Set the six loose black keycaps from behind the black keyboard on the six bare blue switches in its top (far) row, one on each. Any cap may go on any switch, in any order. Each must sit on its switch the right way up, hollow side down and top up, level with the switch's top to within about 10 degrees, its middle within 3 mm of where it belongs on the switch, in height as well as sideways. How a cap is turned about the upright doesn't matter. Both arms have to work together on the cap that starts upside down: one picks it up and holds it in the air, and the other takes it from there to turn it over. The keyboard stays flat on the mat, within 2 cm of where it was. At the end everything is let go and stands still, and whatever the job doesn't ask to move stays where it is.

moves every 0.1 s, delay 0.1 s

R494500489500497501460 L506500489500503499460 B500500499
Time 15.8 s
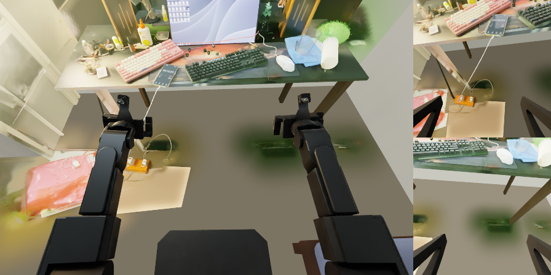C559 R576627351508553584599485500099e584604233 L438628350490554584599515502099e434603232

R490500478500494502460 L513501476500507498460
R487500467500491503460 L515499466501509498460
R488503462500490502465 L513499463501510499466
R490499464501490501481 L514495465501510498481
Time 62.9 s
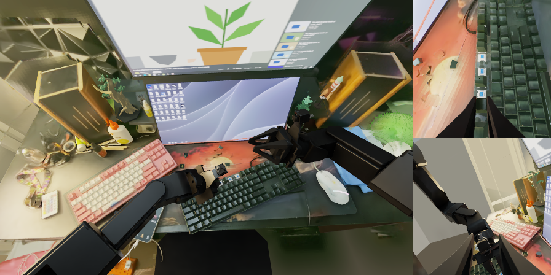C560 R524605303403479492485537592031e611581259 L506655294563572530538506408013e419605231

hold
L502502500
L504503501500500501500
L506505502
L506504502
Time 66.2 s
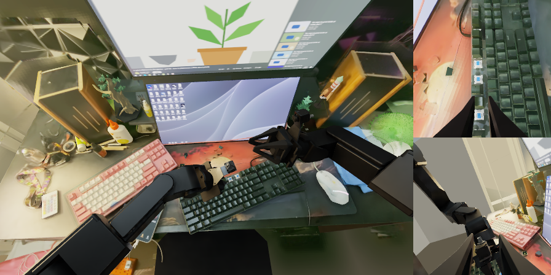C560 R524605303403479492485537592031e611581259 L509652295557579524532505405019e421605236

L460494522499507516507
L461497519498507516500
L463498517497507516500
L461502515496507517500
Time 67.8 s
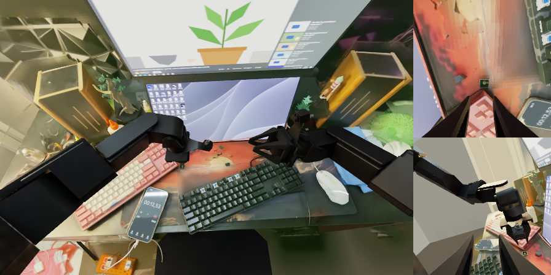C560 R524605303403479492485537592031e611581259 L475652313505600500497500400028e413587269

L492512497e497496503
L494509497e497496504
L492508498
L491507502
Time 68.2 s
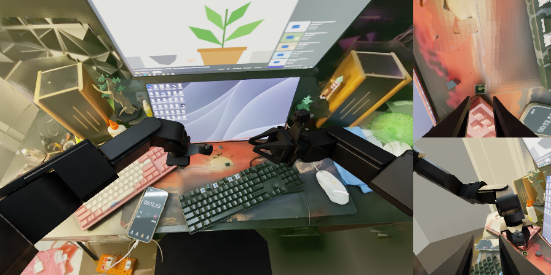C560 R524605303403479492485537592031e611581259 L475655312505600498496499400028e413586270

L492509501
L493506499
L493503499
L495502499
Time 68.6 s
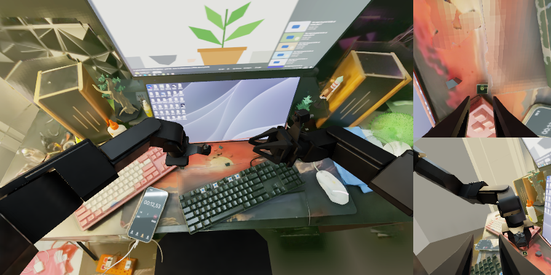C560 R524605303403479492485537592031e611581259 L474657313504600499497499400028e413586270

L495502499
L494502499
L495502499
L497502499
L497501499
L497501499
L498501499
L498501500
L498500500
L497500500
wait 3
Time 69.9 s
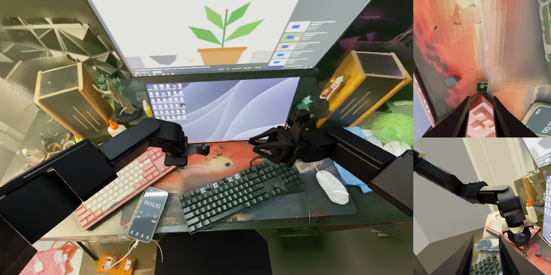C560 R524605303403479492485537592031e611581259 L473657313503600499497499400028e413586270

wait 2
L502503500
L502506500
L502508499
L503509499501500501500
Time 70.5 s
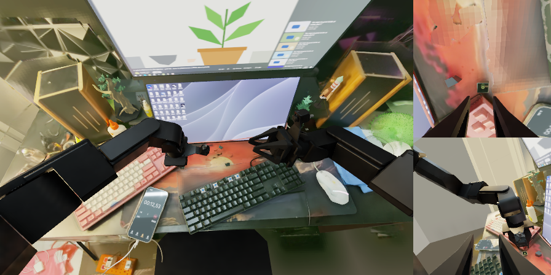C560 R524605303403479492485537592031e611581259 L473658313504600499497499400028e413586270

L503506499
L505507496
L506509496
L506511496
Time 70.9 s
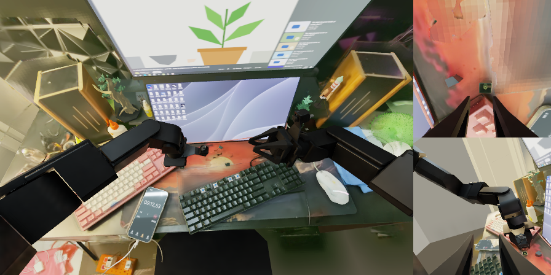C560 R524605303403479492485537592031e611581259 L471660314502600501498501400028e413586270

L508510496
L510509496
L510510496
L508508496
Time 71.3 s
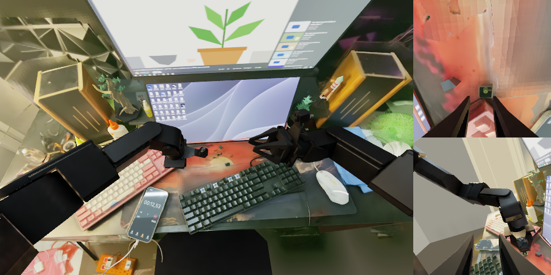C560 R524605303403479492485537592031e611581259 L471663314502600501498501400028e414587270

L508505495
L509503497
L509502497
L509502497
L509502497
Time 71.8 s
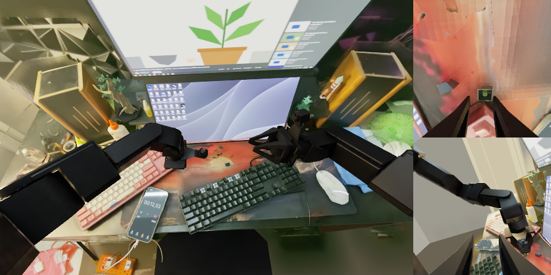C560 R524605303403479492485537592031e611581259 L471664313502600500498500400028e414587270

L507502497
L503502498
hold
hold
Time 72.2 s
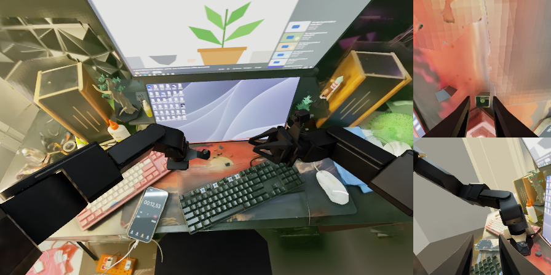C560 R524605303403479492485537592031e611581259 L473665313503600500498500400028e416588270

hold
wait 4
L500500500500500500486
L500500500500500500486
L500500500500500500492
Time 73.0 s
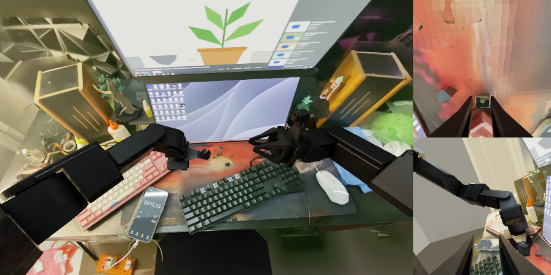C560 R524605303403479492485537592031e611581259 L473665313503600500498500400019e416588270

hold
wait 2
R492499500 L500494500
R484499499 L500488500
R472495496 L503479500503501495500
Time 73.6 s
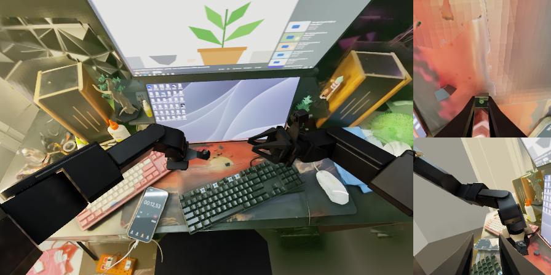C560 R523606303402480493486537592031e611581260 L473665312501600499498499400016e415588270

R464494495 L504472501506502493500
R466492494501497503500 L502472500510503489500
R473492494500497504500e489504510 L502475501513503486500
R486495499e494500508 L502477496513504486500
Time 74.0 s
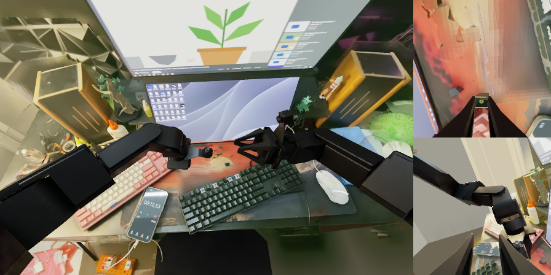C560 R514605302402481493486537592031e608583261 L477657312514599508494509401016e411587267

R492496498 L504476497513505486500
R495497499 L505475497514504486500
R495497499 L504475498514504487500
R494497499 L504477494513505486500
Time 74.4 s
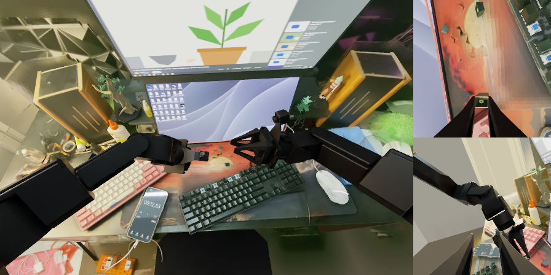C560 R512605302402481492486537592031e607582263 L481650311534591525492529405016e403586259

R495497499 L504476497513504486500
R495497499 L503477496512504487500
R496498499 L503477497513504487500
R498499500 L503477496513504487500
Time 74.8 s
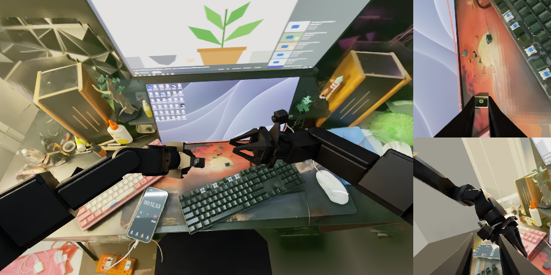C560 R512605302402480492485537592031e607582263 L486642310554575537494548412016e397586252

L502478495513504487500
L503478495513504487500
L503479495513504487500
Re501496504 L503480495512504487500
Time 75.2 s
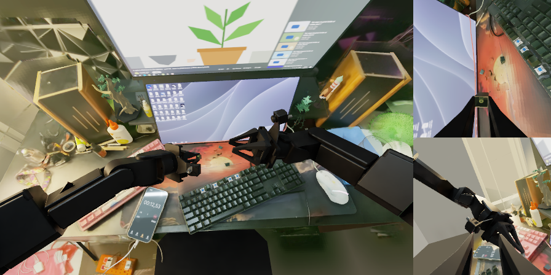C560 R511604302402479492485537592031e607583263 L490634308571554546501565424016e394586246

Re502496504 L502481496512504487500
L501481497512503488500
R502501500 L500484498511503488500
R502501500 L502484498512503488500
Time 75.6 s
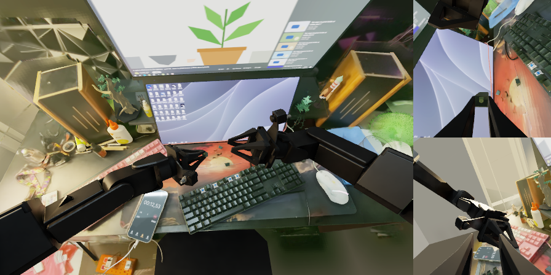C560 R510604301403479492484537592031e607582264 L495624306583527548511577437016e394587242

L501487500512502489500
L505486499511503487500
L507485500511503486500
L506486501511502487500
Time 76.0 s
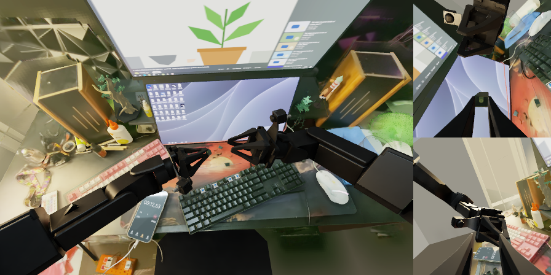C560 R510604301403478492484537592031e607582264 L497616304589501545524584451016e396590239

L506487500511502488500
L506487500511503488500
L505488501510502488500e518514496
L502494503507500493500e514511496
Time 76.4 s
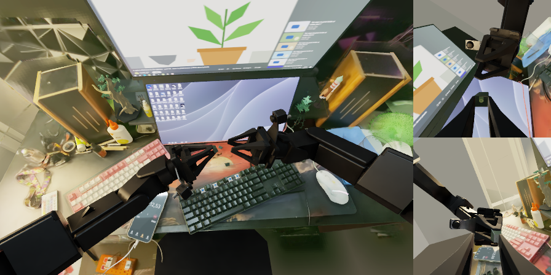C560 R511604301403478492484537592031e607582264 L501609302590476537538585464016e402594238

L501496503505500494500
L500494502505501494500
L501494505504500495500
L501493504504500495500
